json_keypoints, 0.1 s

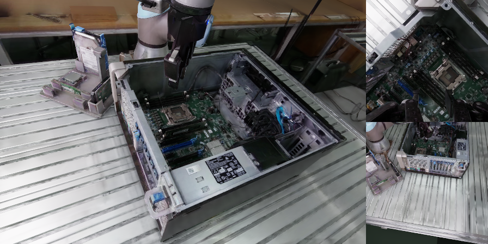R 374 -76 204, -3 0 -100, -71 70 2, 39. Camera 717 -271 494, -55 39 -74, 42 90 16
{"arm": {"points": [377.5, -76.1, 324.2, 394.9, -96.8, 203.6, 352.8, -55.2, 204.9]}}

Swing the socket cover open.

{"arm": {"points": [362.7, -50.7, 309.4, 391.2, -57.2, 189.2, 332.7, -44.5, 189.6]}}
